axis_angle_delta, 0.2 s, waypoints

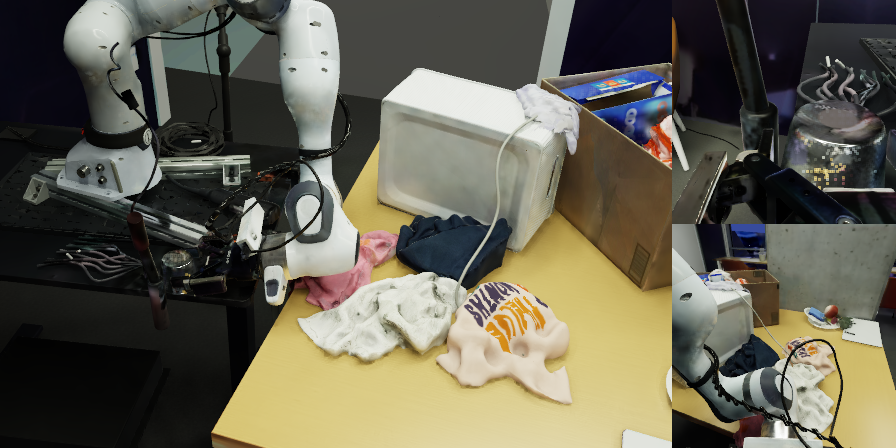R 198 -251 70, -98 -16 -15, -16 99 1, 83. Camera 646 -1210 876, -12 82 -57, 99 16 2

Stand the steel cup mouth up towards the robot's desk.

position: -0.3 0.0 0.0; rotation: 0.88 -0.02 -0.47 0.1; gripper: 4.2
